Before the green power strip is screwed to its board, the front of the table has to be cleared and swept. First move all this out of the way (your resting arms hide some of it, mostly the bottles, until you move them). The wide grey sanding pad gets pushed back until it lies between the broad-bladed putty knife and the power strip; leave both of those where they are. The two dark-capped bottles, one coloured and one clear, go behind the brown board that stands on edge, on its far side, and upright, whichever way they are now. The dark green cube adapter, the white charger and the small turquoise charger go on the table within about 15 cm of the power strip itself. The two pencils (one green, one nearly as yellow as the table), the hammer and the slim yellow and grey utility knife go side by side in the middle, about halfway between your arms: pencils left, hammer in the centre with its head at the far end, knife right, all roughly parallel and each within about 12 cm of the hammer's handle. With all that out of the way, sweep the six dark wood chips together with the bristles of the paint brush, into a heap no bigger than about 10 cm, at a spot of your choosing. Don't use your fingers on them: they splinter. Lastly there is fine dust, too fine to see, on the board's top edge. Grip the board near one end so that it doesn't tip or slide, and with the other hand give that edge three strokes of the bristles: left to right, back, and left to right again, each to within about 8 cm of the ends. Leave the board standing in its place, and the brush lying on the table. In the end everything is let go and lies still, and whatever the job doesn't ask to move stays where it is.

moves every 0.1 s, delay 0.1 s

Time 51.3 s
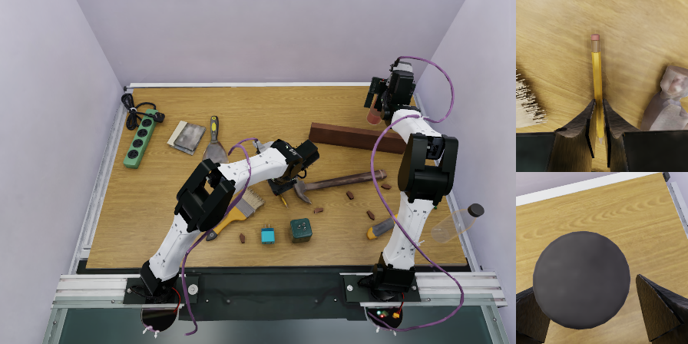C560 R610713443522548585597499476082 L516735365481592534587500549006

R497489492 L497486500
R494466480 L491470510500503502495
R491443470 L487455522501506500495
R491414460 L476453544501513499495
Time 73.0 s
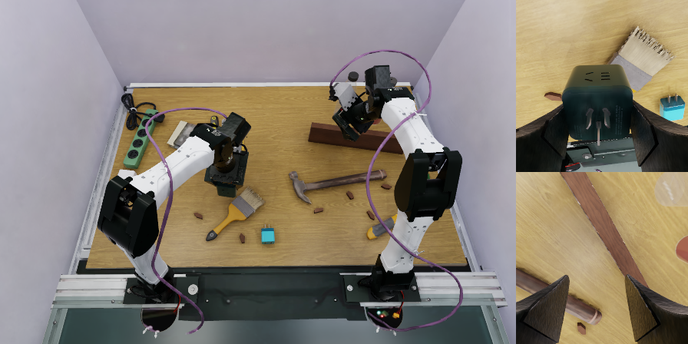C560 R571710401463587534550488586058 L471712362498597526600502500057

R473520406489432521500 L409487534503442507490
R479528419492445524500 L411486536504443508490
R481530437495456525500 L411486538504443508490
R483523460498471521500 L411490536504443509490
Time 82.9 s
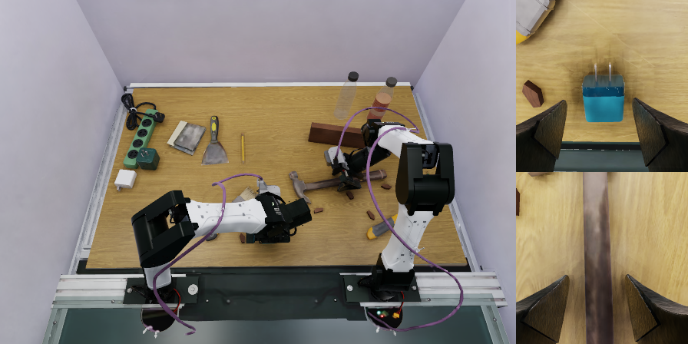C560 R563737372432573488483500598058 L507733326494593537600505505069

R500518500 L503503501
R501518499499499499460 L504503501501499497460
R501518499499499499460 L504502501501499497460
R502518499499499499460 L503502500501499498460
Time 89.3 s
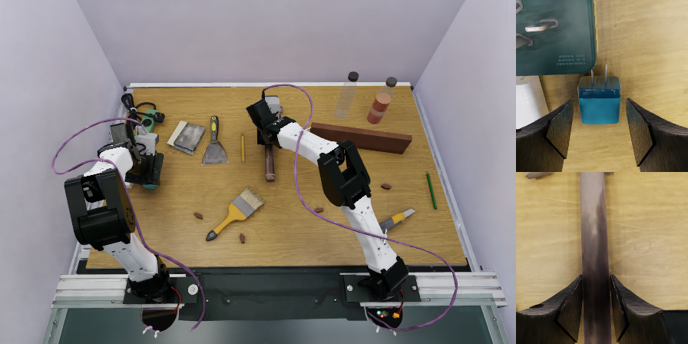C560 R511737420501571570600498501027 L412734372502593537599502489057

R492482517513504506490 L504490509505503496500
R495493512509503504490 L504483509505503496500
R495493512509503504518 L503458509506499496500
R495493512509503504518 L501432510508495496500
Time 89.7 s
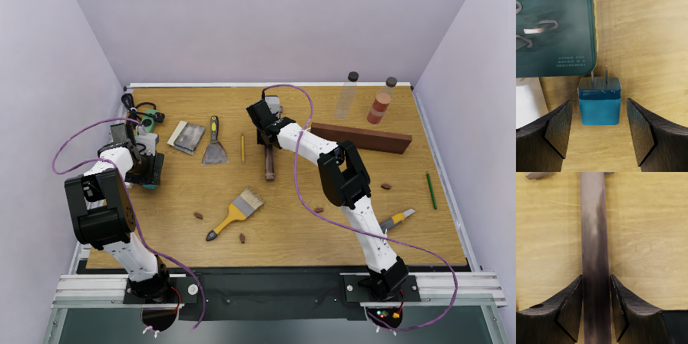C560 R511736420501571571600498501027 L412733371502593536599502489057

R495492512509503504517 L496405514513485498500
R495492510508503503500 L492390513517476499500
R495479509507503503500 L491397506516471499500
R495465509507503503500 L491411500513469498500
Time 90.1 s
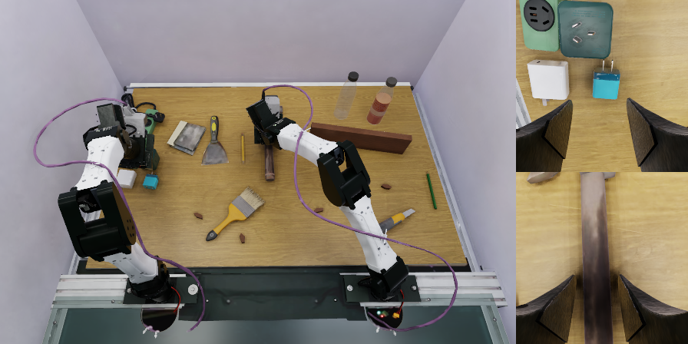C560 R510736421501570572600498501044 L409706377493587549600505505057

R500441504506505504500 L494439496508475497500
R505418499506508505500 L497459496505481497500
R520419483505514506514 L500476495503489497500
R535423467504519508514 L501482497503494497500
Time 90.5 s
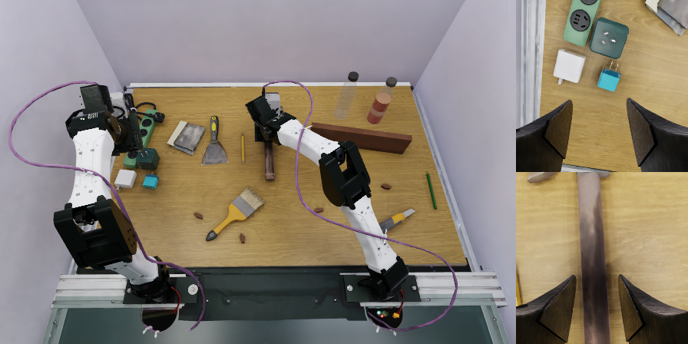C560 R512730418504573568600497498048 L407693376483585550596504527057

R551437451503523509510 L502483501505497498500
R559455443502526509500 L502482504506499498500
R562473441501528509500 L502481505506500499500
R563484442500529509500 L502481505506500499500
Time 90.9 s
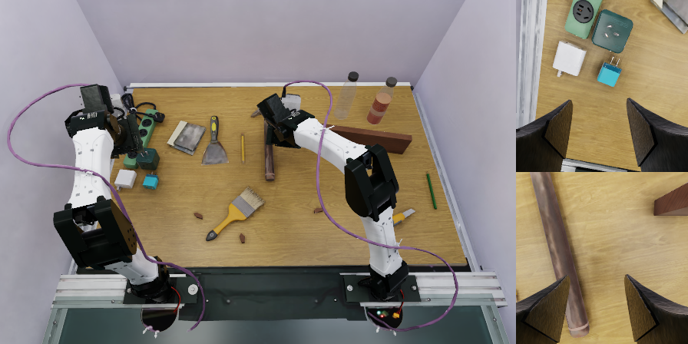C560 R531720395516579560597499476057 L407694374482586548596503529057

R564489444500530509500 L502481506506501499500
R564488444501530509500 L502482506507500499500
R563487444502530509500 L502482506507501499500
R562488442501530508500 L502482506507501499500
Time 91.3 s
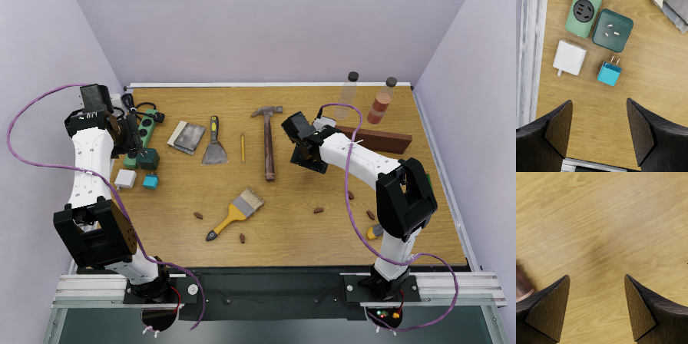C560 R549721377526584548589499454057 L407693374482586548596503529057

R562490441500529508500 L502482506507501499500
R562492439499528508500 L502482506507501499500
R561495436497527508500 L503483506507501499500
R560495434496527508500 L503483506507501499500
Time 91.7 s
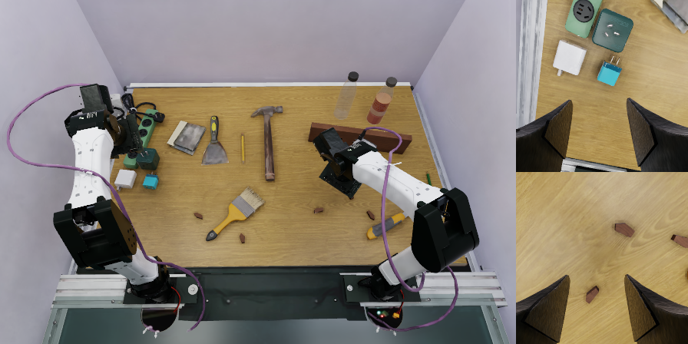C560 R570719357534587536573500432057 L407693374482586548596503529057

R557499435495525507500 L503482506507501499500
R555503435494524507500 L502482506507501499500
R543513446495519505500 L502482506507501499500
R532521457495514504500 L502483506507501499500
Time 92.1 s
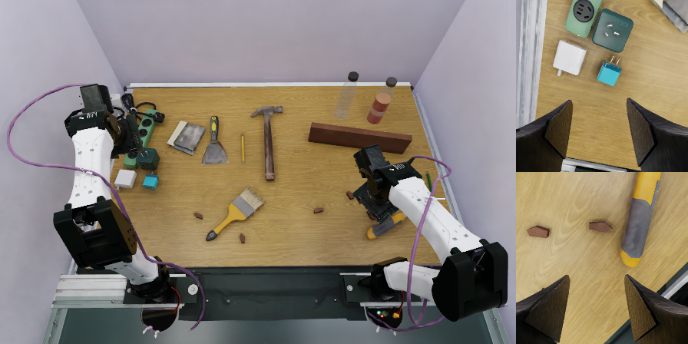C560 R589719337536591520551499414057 L407693374482586548596503529057

R516523476497506503500 L503482506507501499500
R506522490 L503483506507501499500
R501512502503499501500 L503483506507501499500
R499506509506499501500 L502482506507501499500
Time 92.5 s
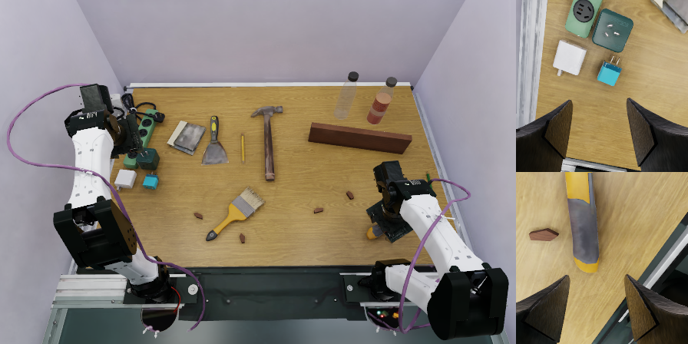C560 R593726328535593510546493411057 L407693374482586548596503529057

R500501511507499500500 L502482506507501499500
R500501510507500500500 L502483506507501499500
R500501509506499500500 L503482506507501499500
R500501509506500500500 L503482506507501499500
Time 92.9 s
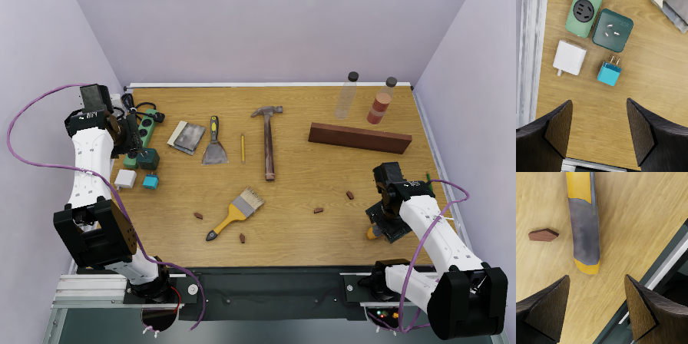C560 R592726328535593511546494412057 L407693374482586548596503529057

R500501508506500500500 L503483506507501499500
R500501508506500500500 L502483506507501499500
R500501508506500500500 L502482506507501499500
R500501508506500500500 L502483506507501499500
R500500508506500500500 L503483506507501499500
R500500508506500500500 L503483506507501499500
R500500507505500500500 L503483506507501499500
R500500507504500500500 L502482506507501499500
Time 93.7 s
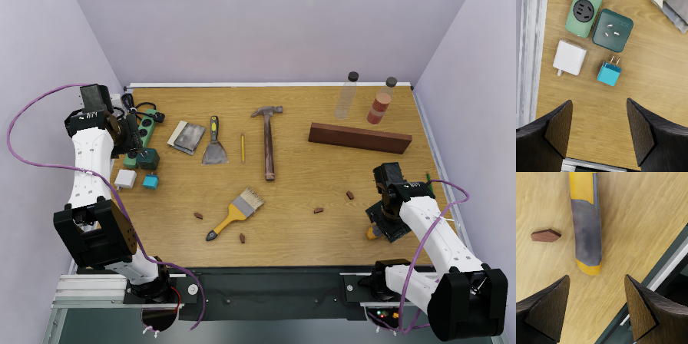C560 R592726329535593513546495412057 L407693374482586548596503529057

R501500506504500500500 L502482506507501499500
R501500505504500500500 L502483506506501499500
R500500505504500500500 L502483506506501500500
R500500505503500500500 L502483506506501500500
R500500505503500500500 L502484505506501500500
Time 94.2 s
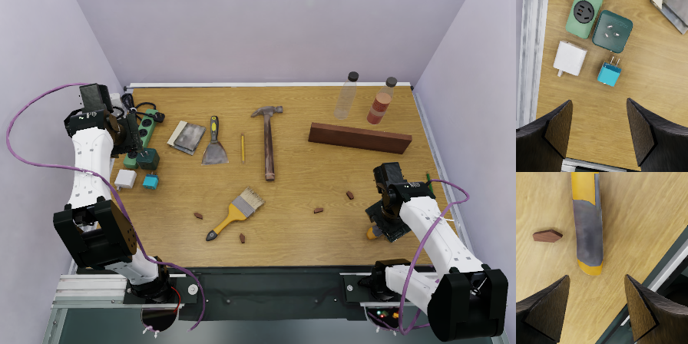C560 R592726329535593514547496412057 L407693374482586548596503529057

R500500505503500500500 L502485505506500499500
R500500505503500500500 L502485505506500499500
R500500505503500500500 L501485505506501499500
R500500505503500500500 L501485505506501500500
R500500505503500500500 L502485505506501500500
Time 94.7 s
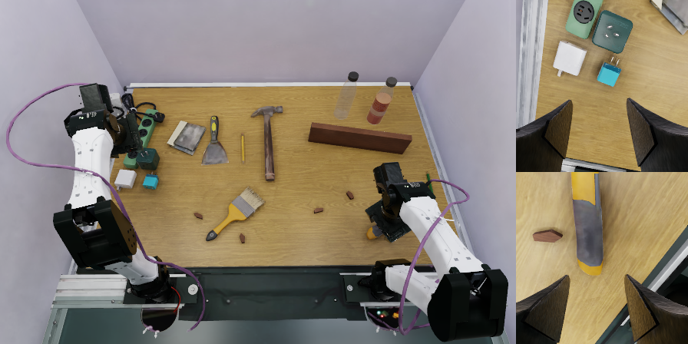C560 R592726329535593514547496412057 L407693374482586548595503530057

R500500505503500500500 L502485505506501500500
R500501503 L502485505506501500500
R501500502 L501485505506501499500
L502485505506501499500
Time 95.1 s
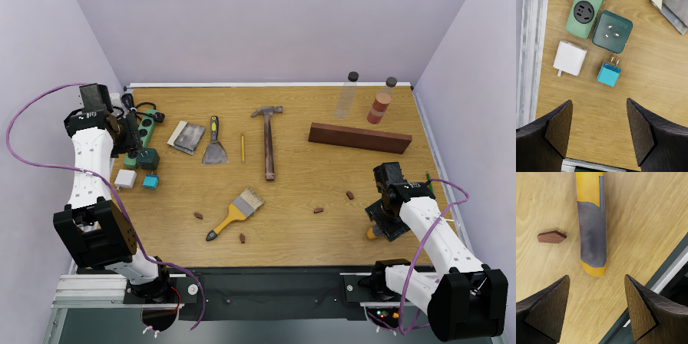C560 R592726330534593515547497412057 L407693374482586548595503530057

L501485505506501499500
L502485505505501500500
R500504501 L502485505506501500500
R500509501 L502485505506501500500
R500518501501499500500 L502485505506501500500
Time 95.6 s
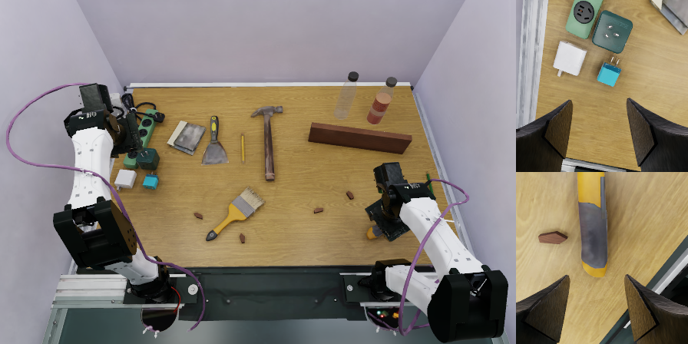C560 R592727330534593516547498412057 L407693374482586549595503530057

R500524503501498500500 L502485505506501499500
R499525504 L502485505505501499500
R499522506 L501486505505501499500
R499517507 L502486505505501500500
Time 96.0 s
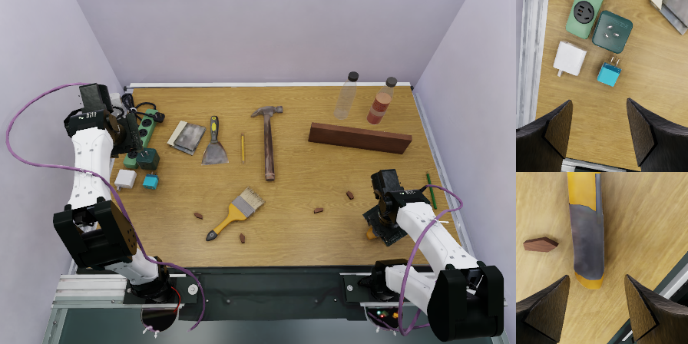C560 R593735329534593516548497412057 L407693375482585549595503530057

R499514507 L502486505505501500500
R499510506 L502486505505501500500
R499508504 L501486505505501499500
R499505503500500500460 L502486505505501499500
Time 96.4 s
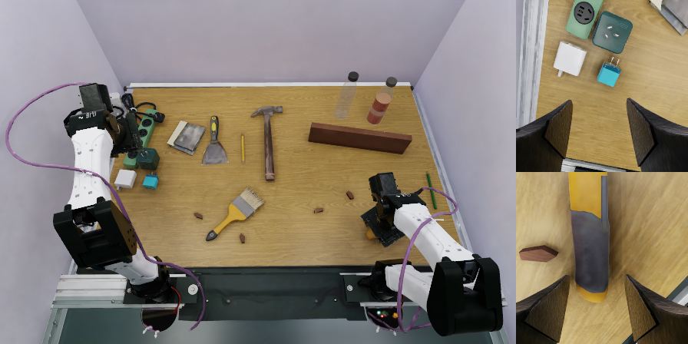C560 R592738330534592517548498412057 L407693375482585549595503530057

R499503502500500500460 L502487505505501499500
R499502500499500500460 L502487505505501499500
R500503500499500500469 L501486505505501500500
R500503500499500500469 L502487505505501500500
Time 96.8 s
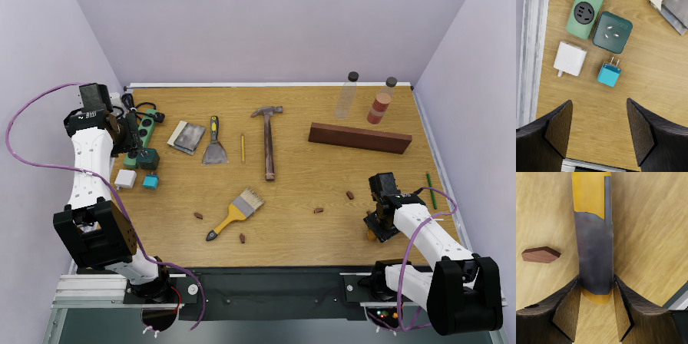C560 R592738331534592518549499413032 L407692375482585549595503530057

R500503500499500500469 L502487505505501500500
R499503500 L502487505505501499500
R499503500 L502487505505501499500
R499502500 L502487505505501499500
R500502500 L502487505505501499500
R500502500 L502487505505501499500
R500502500 L502487505505501500500
R499503500 L502487505505501500500
R499502500 L501487505505501500500
R499502500 L502487505505501499500
R500502500 L502487505505501499500
R500502500 L502487505505501499500
R500502500 L502487505505501499500
R499503500 L501487505505501499500
R499502500 L502487504505501500500
R499502500 L502488504505501500500
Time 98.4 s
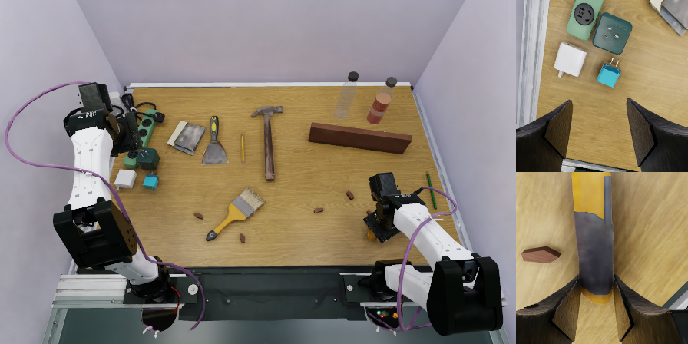C560 R592738331534592518549499413032 L407692375482585549595503530057

R500502500 L503489504504501499500
R500502500 L501489504504501499500
R500502500 L501489504504501499500
R499502500 L502490504504501499500
R499503500 L503491503504501499500
R499502500 L503491503504501499500
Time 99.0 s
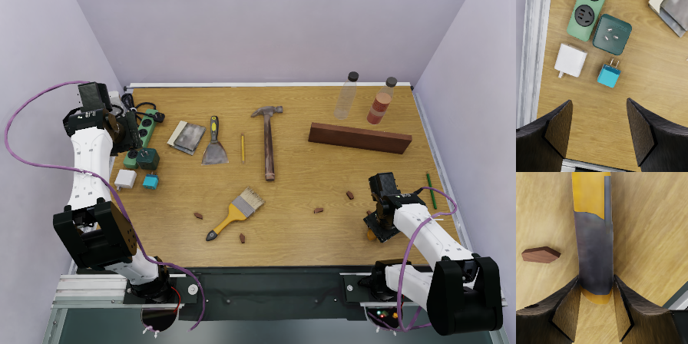C560 R592738331534592518549499413032 L407691375482585550595503530057

R500502500 L503491503504501499500
R500502500 L503491503504501499500
R500502500 L503491503504501499500
R499502500 L503491503504501499500
R499502500 L502493503503501499500
R499502500 L501496504
R500502500 L501498504
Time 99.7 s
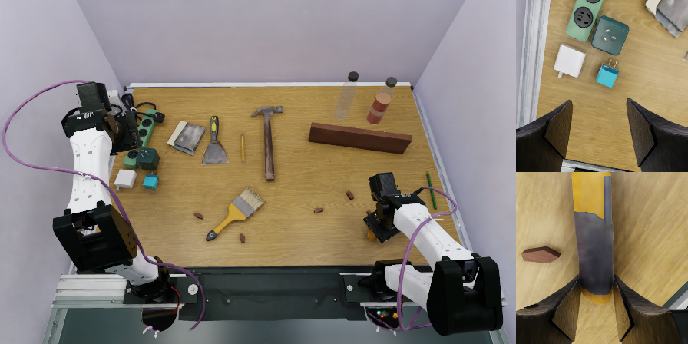C560 R592738331534592518549499413032 L408690375482584552596502529057

R500502500 L501498504
R500502500 L500498504
R499493500 L500498504
R500484499 L500498504
R500459500500498500490 L500498504
R500434502501496500490 L500499504
R495414509502490500490 L500499504
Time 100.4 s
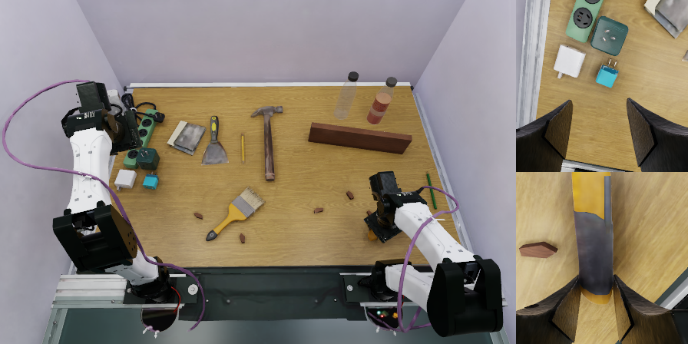C560 R592731331533592518550499413032 L408690375482584552596502529057

R491409507499484499490 L500499504
R475429515495474499490 L500499504
R461448525493466498490 L500499504
R445472544494461498490 L501499504
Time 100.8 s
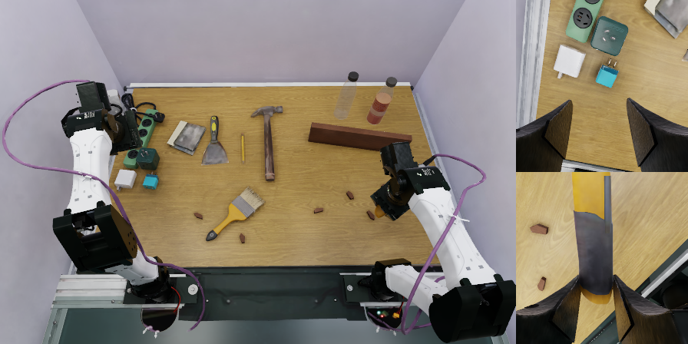C560 R586705340528591530566504425032 L408690375482584552596502529057

R437485559497461499490 L500499503
R433490569500464500490 L500499503
R431486576505467502490 L500499503
R429483580507471503490 L500499503
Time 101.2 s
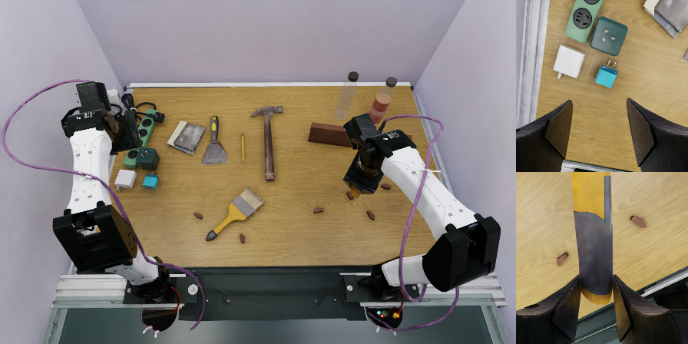C560 R568705358519593530589497454032 L408689375483584552596502529057

R428483579507473503490 L500499503
R429485575506475503490 L500499503
R430486570504476502490 L500499503
R434493564503478502490 L500499503
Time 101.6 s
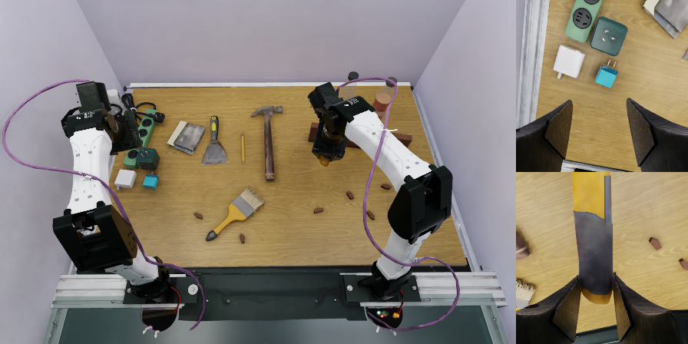C560 R546703383508592538597501477032 L408689375483583552596502529057

R439499557502480501490 L500499503
R453526540501482500490 L500500503
R464548528500483500490 L500501502
R478561512499486500490 L499501502
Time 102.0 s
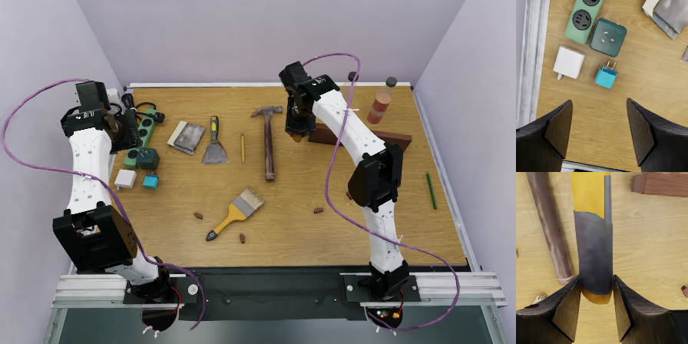C560 R531713399501593538600500496032 L408689375483583553596501529057

R482562511502488502490 L499502502
R484551511505492503490 L499502502
R484538514507494504490 L500502502
R483521517508496505490 L500502502
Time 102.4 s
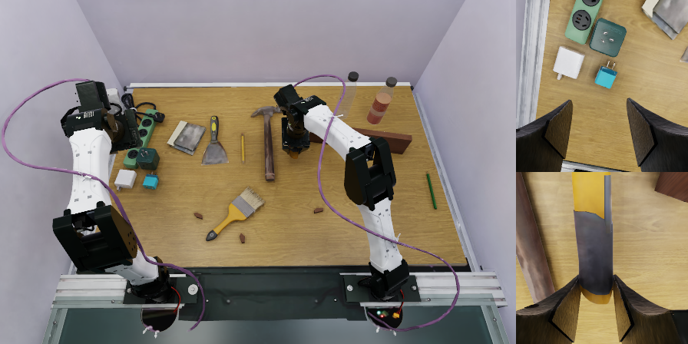C560 R531730398501594534600498502032 L408689375483583553596501529057

R483514516508497505490 L500502502
R485510512506498504490 L499502502
R488510508504498503490 L499502502
R489506506503498502518 L499502501
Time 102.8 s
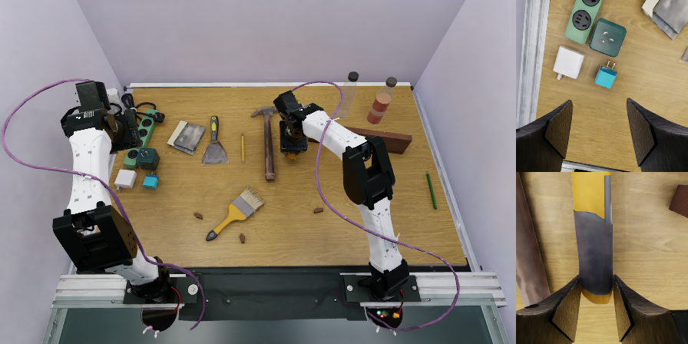C560 R529734401498592538600501503032 L408689375483583553596501529057

R490503505503498502518 L499502502
R490501503502498502517 L500502502
R491501502 L500502502
R492501501 L500502502
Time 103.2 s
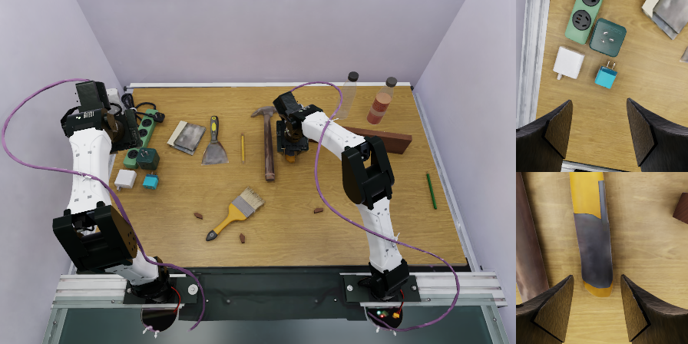C560 R529735402497592540600501504049 L408689375483583553596501529057

R492501500 L499502501
R492501500 L499502501
R492501500 L499502501
R492501500 L499502501
R492490501 L500502501
R493479500 L500502501
R501456498 L500502501
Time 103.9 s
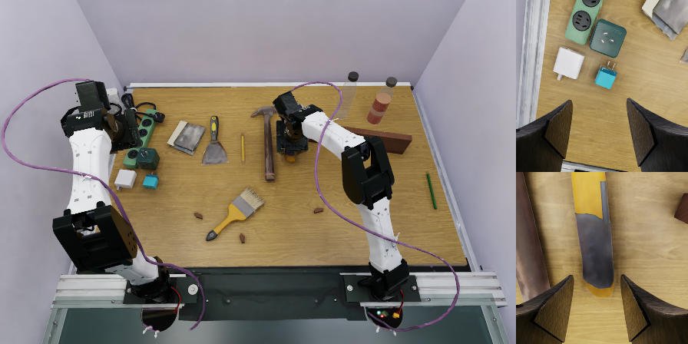C560 R528734402497592539600502504049 L408689376483583553596501529057

R509435497501500502500 L499502501
R533437489501501503487 L500502501
R554442481502502504487 L500502501
R579454474503503504490 L500502501
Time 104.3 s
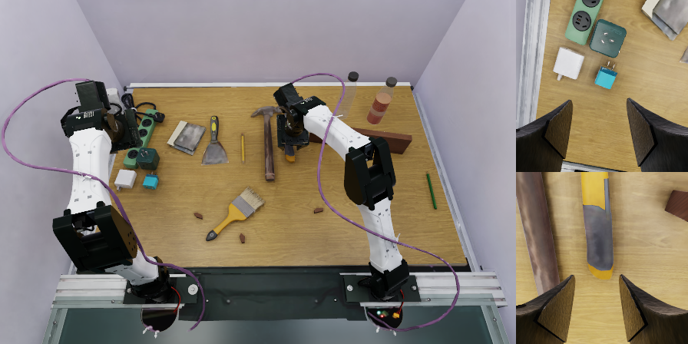C560 R533724399495592538600503505037 L408689376483583553596501529057

R589465474505504505500 L499502501
R587478478507502505500 L500502501
R581485481509500505500 L500502501
R578488483511498505500 L500502501
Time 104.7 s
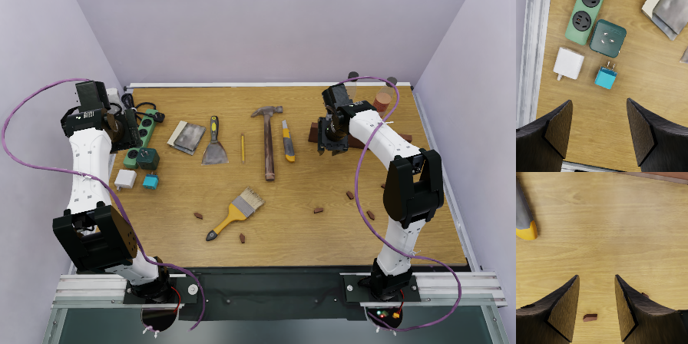C560 R563719389496593537600505497036 L408689376483583553596501529057

R578487484513498504500 L499502501
R579485485515497503500 L499502501
R579484485516497501500 L500502501
R579484485517496499500 L500502501
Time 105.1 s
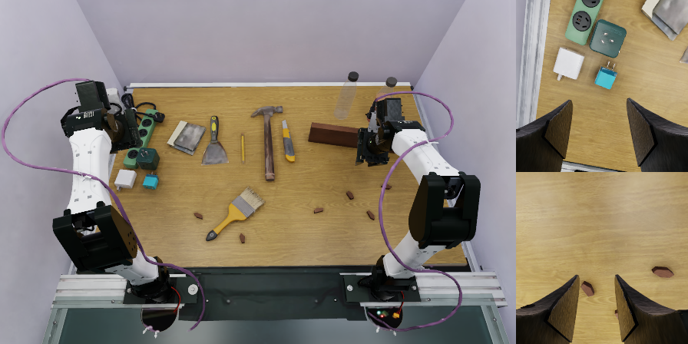C560 R591719380495590544599509492036 L408689376483583553596501529057

R579486484517496498500 L500502501
R580486484517495496500 L500502501
R580486483517495495500 L500502501
R578490484517495493500 L500502501
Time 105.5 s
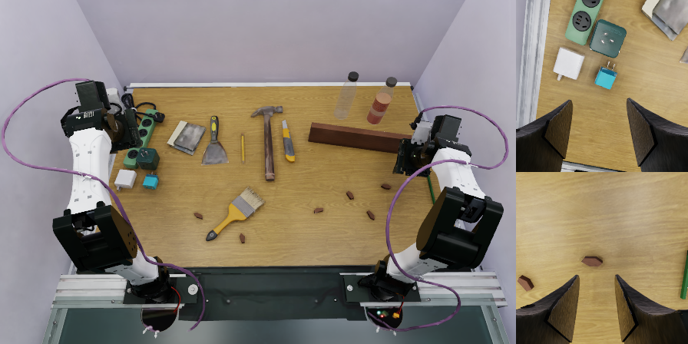C560 R619719373499585553599508488036 L408689376483583553596501529057

R575494485517495491500 L500502500
R559506490514494491500 L500502500
R545516495512493492500 L499502500
R524521502508493495500 L499502500
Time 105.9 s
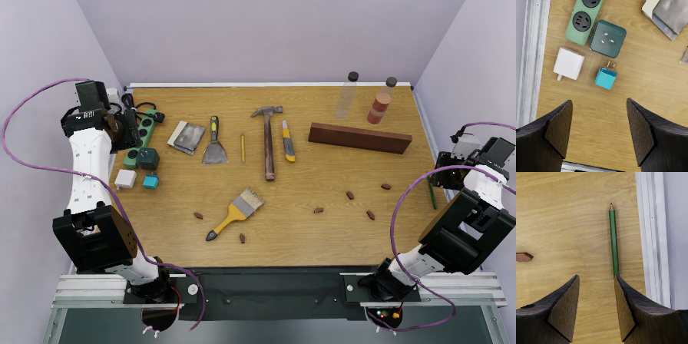C560 R641720366506578562599502487036 L408689376483583553596501529057

R510519506507493497500
R505506509507495498500 L500502500
R504497510506496498500 L500502500
R503494509505497499500
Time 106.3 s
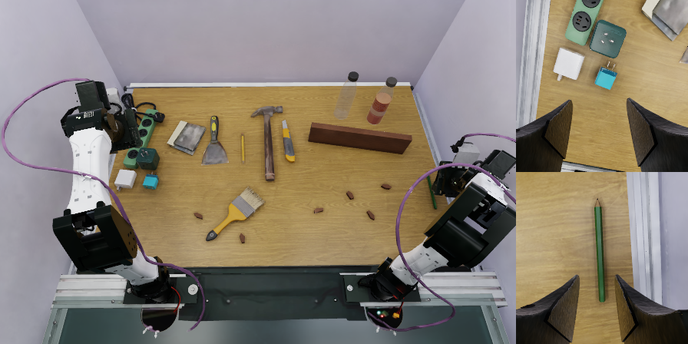C560 R643726366505576564600501492036 L408689376483583553596501529057

R502495506504498499500
R502495506504499500500
R501495506504499500500
R501496505503499500500
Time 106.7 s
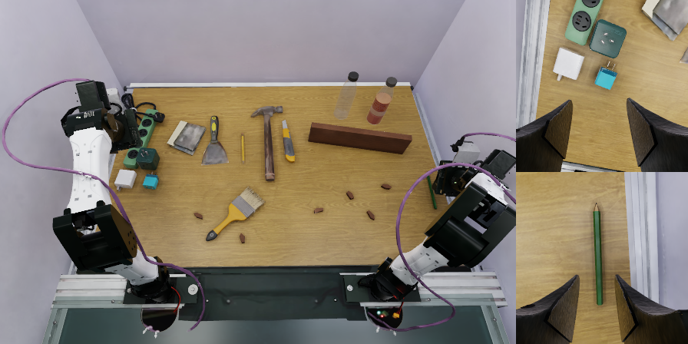C560 R643726366505576565600500492036 L408689376483583553596501529057

R500496504503499501500
R500496504503499501500
R500496504503499501500
R500496504503499501500
R500496504503499501500
R500496504503499501500
R500496504503499501500
R500496504503499501500
R501497504
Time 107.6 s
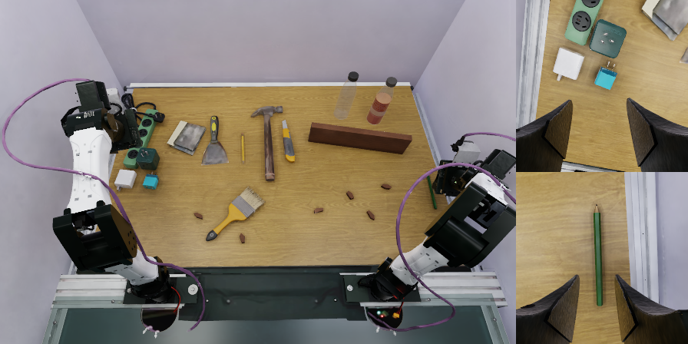C560 R643726367504575566600501493036 L408689376483583553596501529057

R501497503
R502498502
R502498501
R502499501
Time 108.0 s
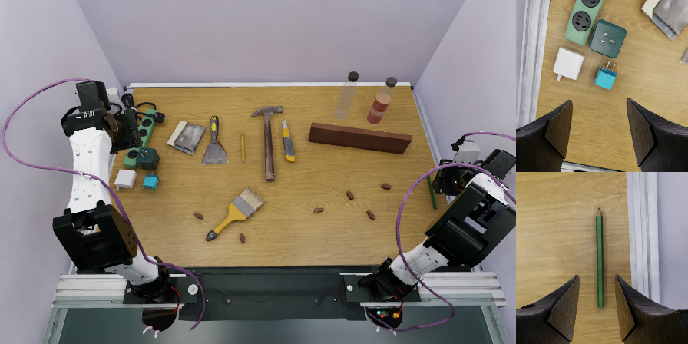C560 R643725367503574567600501494036 L408689376483583553596501529057

R502499501
R502499501
R502499500
R502499500
R502499500
R502503502
R502508503
R502517505
R502525506500501499500
R500529504
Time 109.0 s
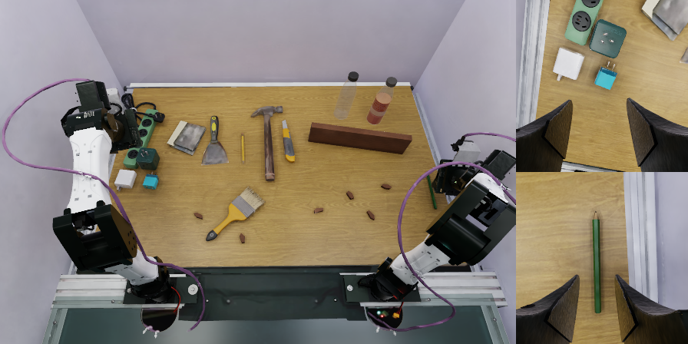C560 R644729368504574567600501493036 L408689376483583553596501529057

R501527503
R501519504
R502513504
R501509503
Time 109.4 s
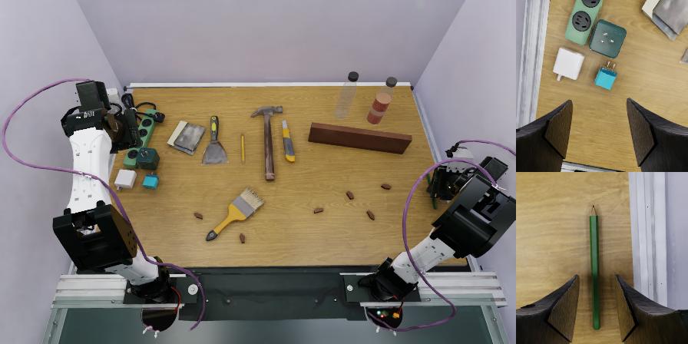C560 R644736369504574567600501493036 L408689376483583553596501529057

R499508502
R498506501499502500464
R497505500499502500464
R497504499499502501477
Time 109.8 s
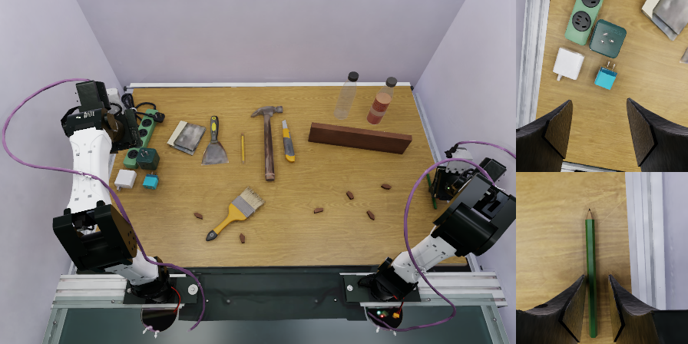C560 R645737369505573568600500493007 L408689376483583553596501529057

R496505499498501501494
R496505499498501501494
R496505499498501501494
R496504499
R496505499
R496504499
R496505499
R496504499
R496504499
R496505499
R496505499
R496504499
R496505499
R496504499
R496505499
R496504499
R496505498
R496504499
R496504499
R496505498
R496505498
R496505499
R496504499
R496504499
R496504499
R496505499
R496505498
R496504498
R496494498
R496484498
R494459499498503500493
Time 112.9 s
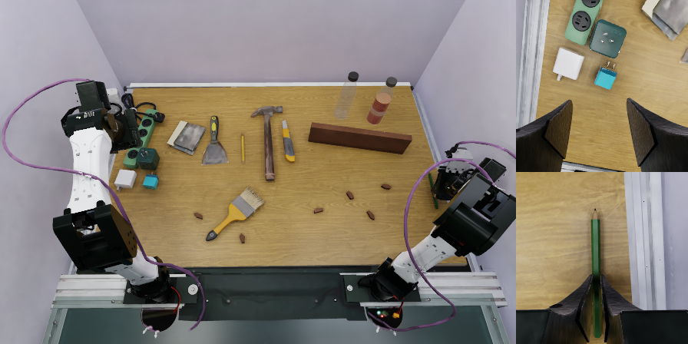C560 R645737369505573568600500492008 L408689376483583553596501529057

R492433500499505499493
R481412506501506497493
R471405509502506497493
R448424511499503499493
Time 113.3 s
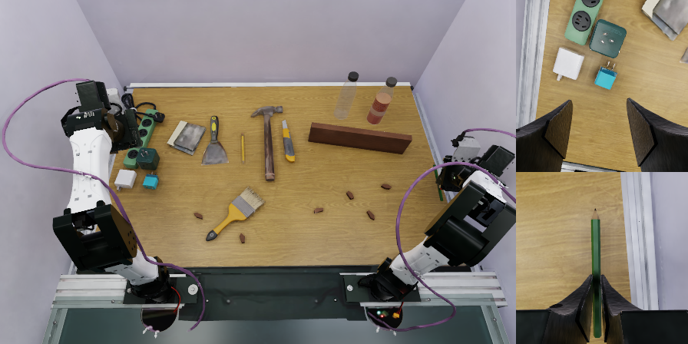C560 R641716373508570570600498491008 L408689376483583553596501529057

R432446511496501502493
R420470512494498503493
R417482513495497502493
R419486517498497500493
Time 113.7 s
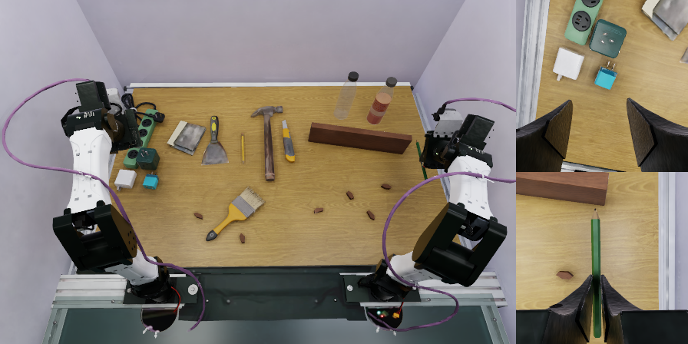C560 R616704380500573569600499500008 L408689376483583553596501529057

R421486521500498498493
R422487525502499498493
R424488529503500498493
R425488534504501498493
